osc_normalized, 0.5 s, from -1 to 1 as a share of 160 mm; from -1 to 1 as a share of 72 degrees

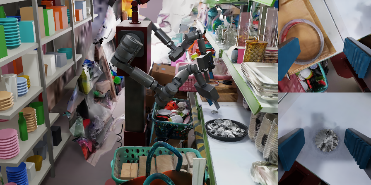R 466 -58 57, 45 31 -84, 58 -82 0, 55. L 447 138 162, 29 -3 -96, -42 -90 -10, 61. Base. Camera 249 -1894 792, -12 93 -34, 99 13 0

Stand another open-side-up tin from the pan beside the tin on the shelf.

[-0.018, -0.552, 0.087, 0.013, -0.018, 0.026, -0.47, 0.000, 0.000, 0.000, 0.000, 0.000, 0.000, -0.67, 0.000, 0.000, 0.000]
